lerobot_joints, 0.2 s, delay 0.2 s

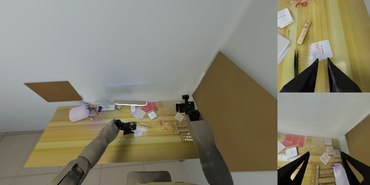R joints 5 -9 0 98 0 -39 0, 609 -288 276, 82 -8 -57, 2 -99 16, 89. L joints 13 30 -40 -67 -16 -4 57, 468 142 54, -3 -58 -81, -100 6 -1, 25. Torso joints -65. Base. Camera 161 61 978, 64 2 -77, -1 -100 -4
{"right_j1.pos": 4.7, "right_j2.pos": -9.3, "right_j3.pos": 0.3, "right_j4.pos": 98.5, "right_j5.pos": 0.2, "right_j6.pos": -39.2, "right_j7.pos": 0.1, "right_grip.pos": 99, "left_j1.pos": 12.7, "left_j2.pos": 29.5, "left_j3.pos": -39.6, "left_j4.pos": -66.7, "left_j5.pos": -16.4, "left_j6.pos": -3.5, "left_j7.pos": 57.3, "left_grip.pos": 28, "t1.pos": -65.0, "forward.pos": 0.0, "left.pos": 0.0, "turn_left.pos": 0.0}

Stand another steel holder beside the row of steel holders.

{"right_j1.pos": 4.7, "right_j2.pos": -9.3, "right_j3.pos": 0.3, "right_j4.pos": 98.5, "right_j5.pos": 0.2, "right_j6.pos": -39.2, "right_j7.pos": 0.1, "right_grip.pos": 99, "left_j1.pos": 16.3, "left_j2.pos": 24.6, "left_j3.pos": -41.1, "left_j4.pos": -62.7, "left_j5.pos": -17.9, "left_j6.pos": -1.9, "left_j7.pos": 57.3, "left_grip.pos": 30, "t1.pos": -65.0, "forward.pos": -0.1, "left.pos": -0.2, "turn_left.pos": 0.0}
